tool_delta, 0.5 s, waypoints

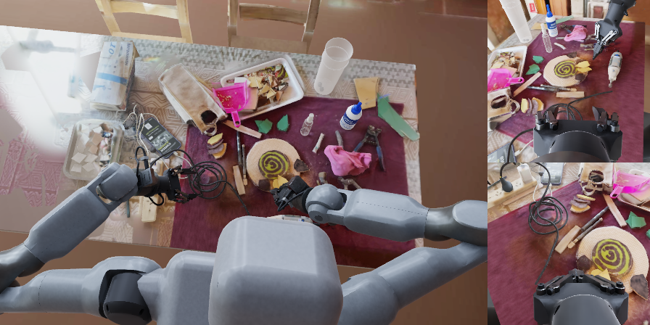R 111 1269 314, -40 87 31, 63 1 78, 0. L -129 1194 320, 65 73 21, 25 6 -97, 70. Camera 1380, 2 95 31, 100 -2 0

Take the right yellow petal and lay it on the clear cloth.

R443564510484500524553 L500500500500500500499
